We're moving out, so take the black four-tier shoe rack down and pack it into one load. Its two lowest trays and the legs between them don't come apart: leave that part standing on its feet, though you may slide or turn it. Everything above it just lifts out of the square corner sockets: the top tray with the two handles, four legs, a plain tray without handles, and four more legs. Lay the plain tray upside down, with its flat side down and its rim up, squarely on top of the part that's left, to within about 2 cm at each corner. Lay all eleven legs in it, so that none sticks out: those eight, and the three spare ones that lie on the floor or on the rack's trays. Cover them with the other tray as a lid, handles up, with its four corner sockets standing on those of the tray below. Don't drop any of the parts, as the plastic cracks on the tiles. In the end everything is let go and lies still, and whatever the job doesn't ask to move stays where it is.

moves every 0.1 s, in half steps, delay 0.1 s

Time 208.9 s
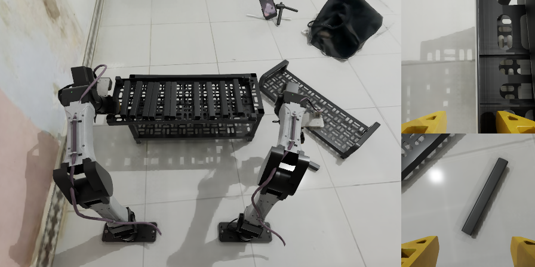C559 R602694369556583496488503401052 L414682390502585553600495503035

R547560489500540504500
R541548493504534502500
R538550493504534502500
R533552493503534505500
R533558493502534506500
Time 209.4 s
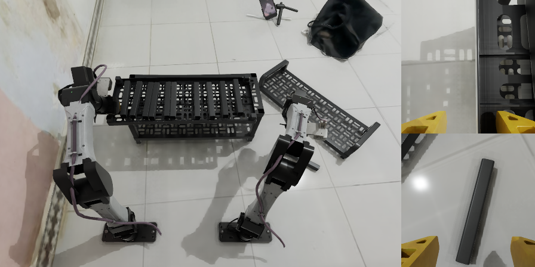C559 R611707366551584482467500406052 L414682390502585553600495503035

R531560492502532506500
R521548492500528504500
R516538495502522503500
R512530497502520503500
R510522496501514502500
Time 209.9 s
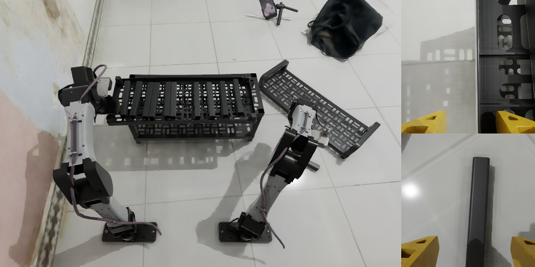C559 R618718365544586473451498413052 L414682390502585553600495503035

R508518497501512502500
R505516497501512502500
R507518496501512502500
R507516496501510502500
R502510496500506500500
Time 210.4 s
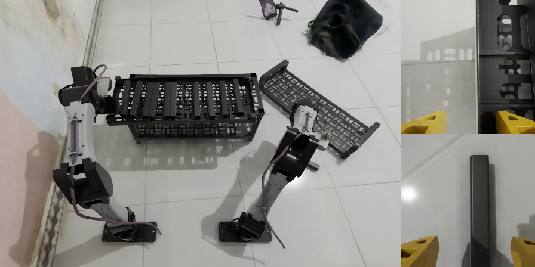C559 R620722364542586470445497416052 L414682390502585553600495503035

R502504499
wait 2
R498496501
R498490504501500497500
R498492504
R498494501
